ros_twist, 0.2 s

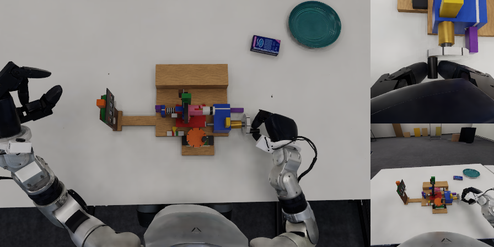R 304 -179 60, 5 50 -86, 100 3 8, 12, tips -19 71 117, -18 99 118, -53 46 56. L 317 262 391, 59 -79 -15, 46 18 87, 25, tips 7 67 123, 13 107 122, 51 52 62. Camera 147 23 832, 22 1 -98, 3 -100 0

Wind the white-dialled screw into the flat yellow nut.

right_twist: {linear: {x: 0.001, y: 0.001, z: 0.002}, angular: {x: 0.00, y: 0.00, z: 0.00}}
right_gripper: {position: 0.000}
right_thumb: {thumb_x: 0.000, thumb_y: 0.000, thumb_z: 0.000}
right_index: {index_x: 0.000, index_y: 0.000, index_z: 0.000}
right_middle: {middle_x: 0.000, middle_y: 0.000, middle_z: 0.000}
left_twist: {linear: {x: 0.000, y: 0.000, z: 0.000}, angular: {x: 0.00, y: 0.00, z: 0.00}}
left_gripper: {position: 0.030}
left_thumb: {thumb_x: 0.000, thumb_y: 0.000, thumb_z: 0.000}
left_index: {index_x: 0.000, index_y: 0.000, index_z: 0.000}
left_middle: {middle_x: 0.000, middle_y: 0.000, middle_z: 0.000}
